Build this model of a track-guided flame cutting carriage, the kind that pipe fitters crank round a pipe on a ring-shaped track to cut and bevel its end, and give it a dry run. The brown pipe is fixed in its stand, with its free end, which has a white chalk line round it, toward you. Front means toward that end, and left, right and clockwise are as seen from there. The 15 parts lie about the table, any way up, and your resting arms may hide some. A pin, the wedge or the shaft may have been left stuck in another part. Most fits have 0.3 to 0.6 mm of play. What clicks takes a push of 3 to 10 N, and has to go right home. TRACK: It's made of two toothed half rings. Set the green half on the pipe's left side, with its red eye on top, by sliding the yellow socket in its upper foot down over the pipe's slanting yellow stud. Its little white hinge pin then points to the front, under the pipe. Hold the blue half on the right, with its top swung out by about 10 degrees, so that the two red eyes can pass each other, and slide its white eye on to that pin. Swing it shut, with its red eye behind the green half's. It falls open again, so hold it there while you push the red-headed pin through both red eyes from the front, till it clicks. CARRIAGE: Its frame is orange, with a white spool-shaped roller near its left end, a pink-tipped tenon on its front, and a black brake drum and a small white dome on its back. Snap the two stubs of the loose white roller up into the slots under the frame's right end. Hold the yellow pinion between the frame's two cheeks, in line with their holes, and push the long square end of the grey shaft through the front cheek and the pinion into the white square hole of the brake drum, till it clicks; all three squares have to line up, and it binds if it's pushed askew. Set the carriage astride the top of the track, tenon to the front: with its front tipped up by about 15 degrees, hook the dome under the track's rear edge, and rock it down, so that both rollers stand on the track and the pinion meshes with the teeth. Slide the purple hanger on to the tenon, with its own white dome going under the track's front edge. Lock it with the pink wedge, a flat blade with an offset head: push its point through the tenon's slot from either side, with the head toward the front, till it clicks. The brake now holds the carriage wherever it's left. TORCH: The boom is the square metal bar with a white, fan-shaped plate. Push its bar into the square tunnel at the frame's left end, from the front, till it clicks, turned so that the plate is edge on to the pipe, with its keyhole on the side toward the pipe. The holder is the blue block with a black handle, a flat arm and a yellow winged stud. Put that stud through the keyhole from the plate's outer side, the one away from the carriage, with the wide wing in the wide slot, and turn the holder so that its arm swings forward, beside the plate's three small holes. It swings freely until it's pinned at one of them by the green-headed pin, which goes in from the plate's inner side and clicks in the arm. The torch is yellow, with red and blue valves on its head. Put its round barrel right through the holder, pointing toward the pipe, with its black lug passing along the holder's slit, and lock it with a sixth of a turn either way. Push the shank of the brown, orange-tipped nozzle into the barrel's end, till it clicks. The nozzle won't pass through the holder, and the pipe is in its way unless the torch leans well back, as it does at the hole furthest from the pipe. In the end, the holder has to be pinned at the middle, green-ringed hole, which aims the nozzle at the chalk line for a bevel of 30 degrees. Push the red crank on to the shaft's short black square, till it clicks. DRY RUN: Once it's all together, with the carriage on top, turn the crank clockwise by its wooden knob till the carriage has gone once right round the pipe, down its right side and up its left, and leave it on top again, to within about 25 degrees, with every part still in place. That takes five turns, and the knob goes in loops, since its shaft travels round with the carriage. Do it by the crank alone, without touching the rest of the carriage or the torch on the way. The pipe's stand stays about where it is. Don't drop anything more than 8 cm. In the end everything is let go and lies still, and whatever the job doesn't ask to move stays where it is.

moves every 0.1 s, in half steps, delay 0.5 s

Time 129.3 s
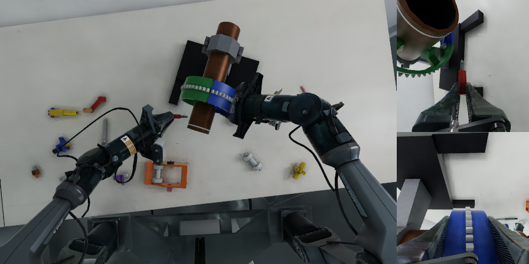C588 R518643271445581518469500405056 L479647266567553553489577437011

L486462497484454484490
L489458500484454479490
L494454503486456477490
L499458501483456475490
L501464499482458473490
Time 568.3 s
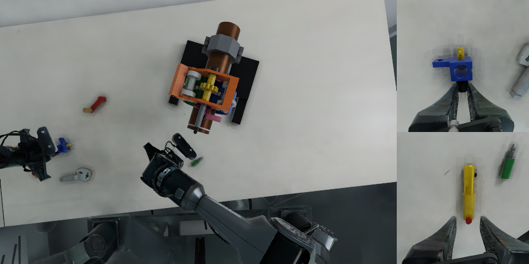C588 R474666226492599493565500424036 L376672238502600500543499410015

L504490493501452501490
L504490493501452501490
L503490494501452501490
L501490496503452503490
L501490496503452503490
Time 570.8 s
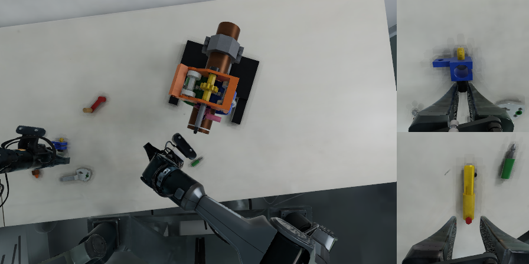C588 R474666226492599493565500424036 L380673234500600500599500487015

L497500497
hold
hold
hold
L499500499499500501518
L499500499499500501518
L499498499500500500513
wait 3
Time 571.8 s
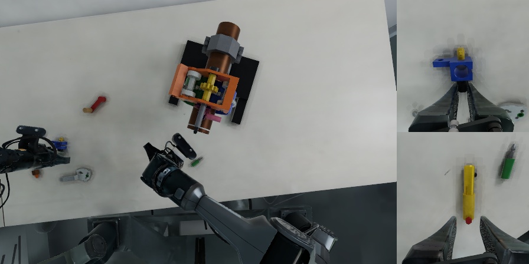C588 R474666226492599493565500424036 L380674235499600501599501487017

hold
L499486501
L499474501
L499464501
L497458503
L497456506
L497456506
L497468503
L497480503
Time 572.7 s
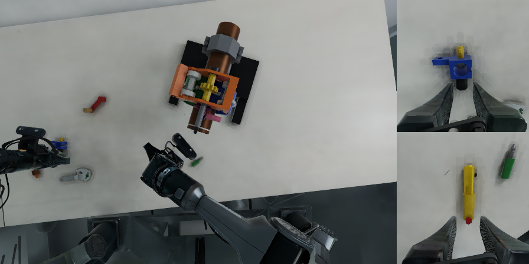C588 R474666226492599493565500424036 L380673234499600501599501488031

L497488503
L496490504
L496490504
L496490504
L497490503
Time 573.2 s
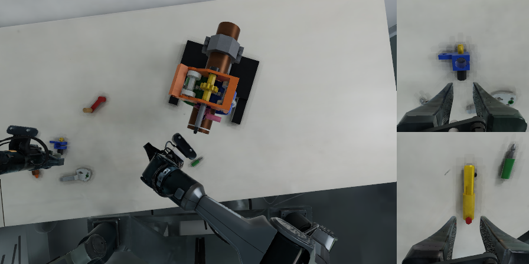C588 R474666226492599493565500424036 L380667234499600501599501488031

L499494501
hold
hold
hold
L506500494500516503510
L513498487499530504510
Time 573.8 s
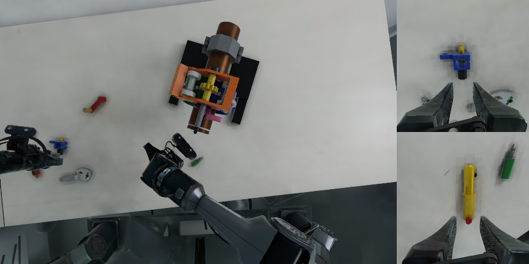C588 R474666226492599493565500424036 L380665235499600501599501488031

L520500480497542503505
L525504475497546503500
L527504476497548503500
L527504476497550503500
L525506477497550503500
L524506476497550503500
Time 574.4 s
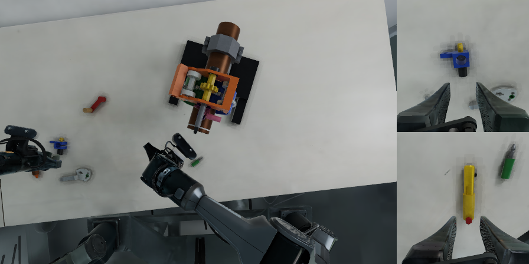C588 R474666226492599493565500424036 L380664234498600502598503479041

L524506476497548503500
L524506476497548503500
L524508476497548503500
L524508476497550503500
L524508476497550503500
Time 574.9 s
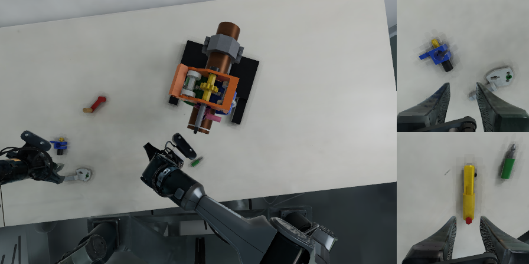C588 R474666226492599493565500424036 L384663229497600501586503449041

L524508476496550501500
L523510475496548501500
L524510473494548503500
L523510475496546504500
L520510477497542503500
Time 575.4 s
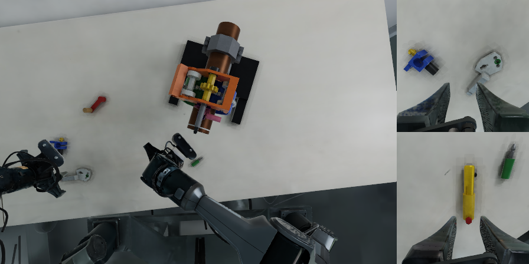C588 R474666226492599493565500424036 L387663225495600500565503424041

L517510480497536500500
L516510482497532500500
L517508483496530501500
L517510483496530501500
L516510484497524500500
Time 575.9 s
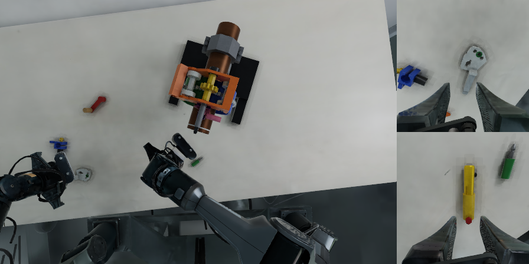C588 R474666226492599493565500424036 L391663220493600500537502407041

L511508489497516500500
L507508493499508499500
L507508496
L507508496
L506508494
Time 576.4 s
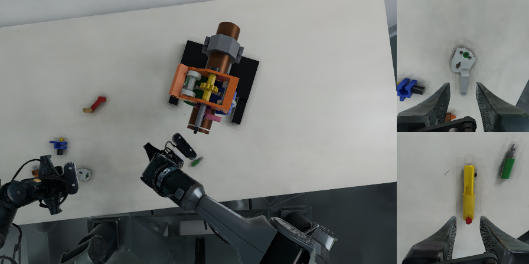C588 R474666226492599493565500424036 L393664218493600500518501402041

L506506494
L506504497
hold
hold
hold
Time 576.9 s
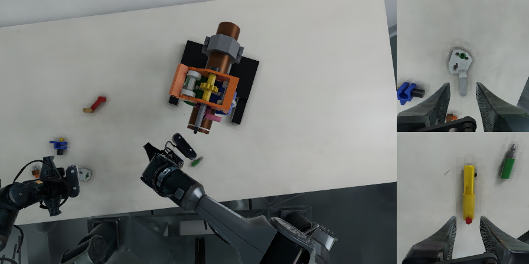C588 R474666226492599493565500424036 L393664217492600500513501401041

hold
L504512504
L507522507499500499500
L506522506
L503522503
L500522500
L499518499
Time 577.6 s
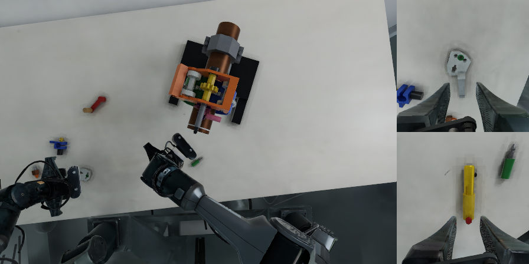C588 R474666226492599493565500424036 L394664217493600499512500401041

L499518499
L499518499
L497520497
L497516497
L497512497
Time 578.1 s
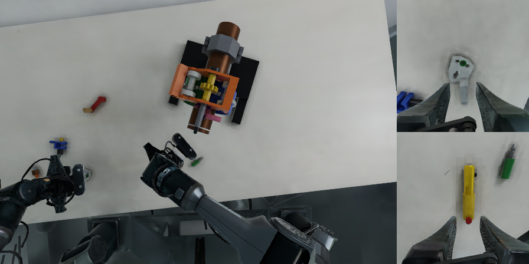C588 R474666226492599493565500424036 L395668218493600500511500401041

L497510497
L496510496
L496510496
L496508496
L497506497
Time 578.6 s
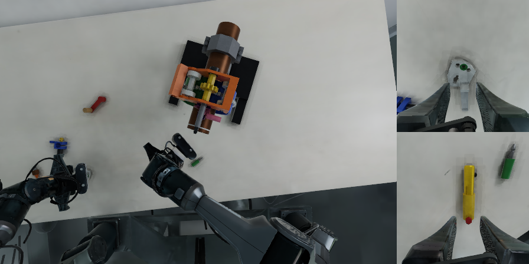C588 R474666226492599493565500424036 L395671218494600500511501401041

L499504496
L499504496
L497504494499498499460
L497502497499498499460
L499502499499500499475
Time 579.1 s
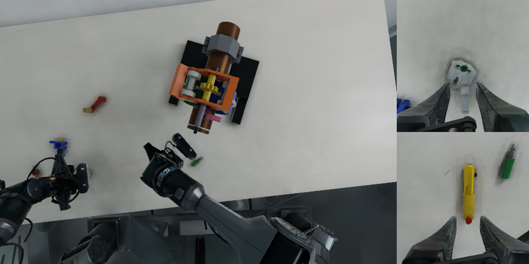C588 R474666226492599493565500424036 L395673218494600500511501401041

L499500499499500499488
L500500500500500500488
L499500501500500500488
hold
hold
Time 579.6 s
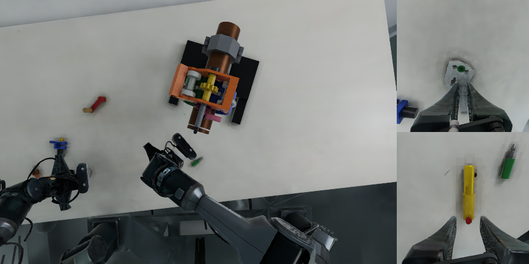C588 R474666226492599493565500424036 L395673218494600500512500401013

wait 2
R483478511511492508500
R465456524520486517500
R466456525520486517500
R460446528524482518500
R458440531528480520500
R465450527525482517500
R465442530527480518500
R465436532531478520500
R472446525527482516500
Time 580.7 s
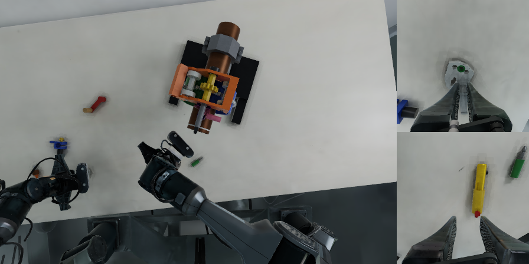C588 R471660230486599500568509427036 L395673218494600500512500401013

R470438527530480516500
R470430530533476516500
R476444524527480513500
R477436525530478513500
R479428530535476513500
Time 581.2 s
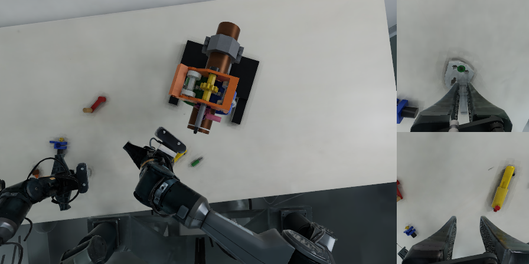C588 R465650235475596514574529439036 L394673218494600500512500401013

R483444523530480510500
R484436524533480510500
R486430525535476510500
R489420528542472509500
R491416528547470507500
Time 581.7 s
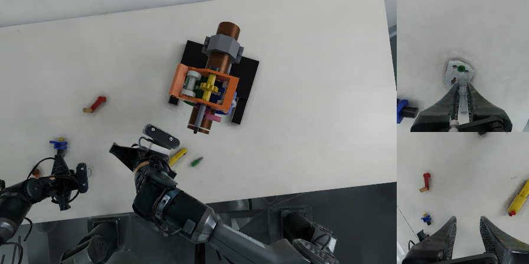C588 R461639241465590527578544456036 L394673218494600500512500401013

R497420525548472506500
R501424524548472503500
R504428521548472500500
R507428521548472497500
R508430520548474494500
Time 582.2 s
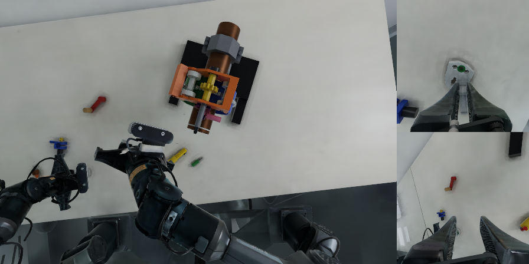C588 R458624246454579540580557480036 L394673218494600500512500401013

R511432520548474494500
R516436518550476493500
R518440518550476490500
R518444516550476490500
R518446513550476487500
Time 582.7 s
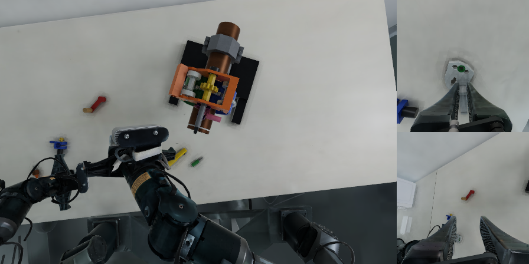C588 R459609251444564553580558514036 L394673218494600500512500401013

R520450509550478487500
R521452507548478486500
R521458504547478485500
R521460504548478483500
R520466500547480482500
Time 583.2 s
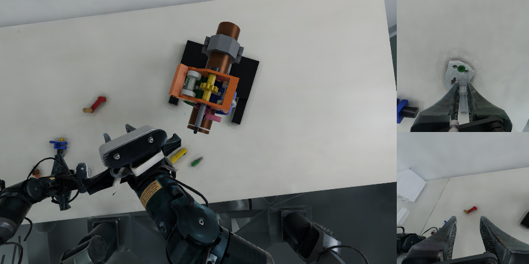C588 R462597253438550561578546541036 L394673218494600500512500401013

R521470499548480480500
R520474494547480479500
R520478494547478479500
R520482492545478477500
R518486490545480477500
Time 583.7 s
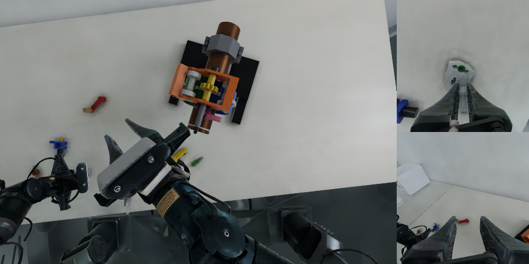C588 R466587254433537564574522564036 L394673218494600500512500401013

R518492487544480476500
R517496486544480476500
R517502483544478476500
R517506483542478475500
R516510482541478473500
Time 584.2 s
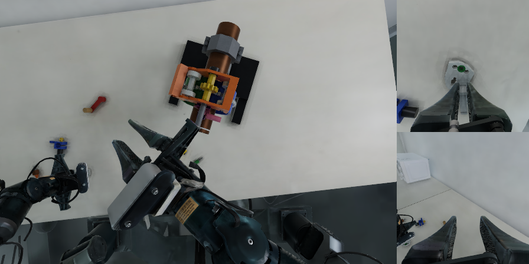C588 R470581253429527565565490575036 L394673218494600500512500401013

R516514479541478473500
R514520477540478472500
R516524476540478472500
R514530475538478473500
R516534473537476472500
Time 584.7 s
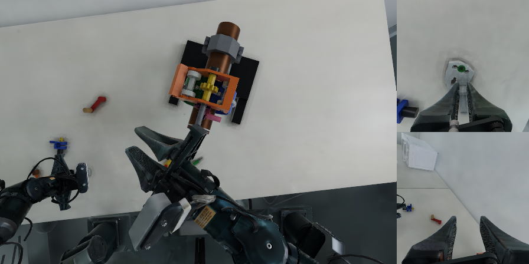C588 R475580250424521561548455575036 L394673218494600500512500401013

R514538472537476472500
R514542472535476470500
R513546470534476472500
R513546473528476475500
R510540476523480480500
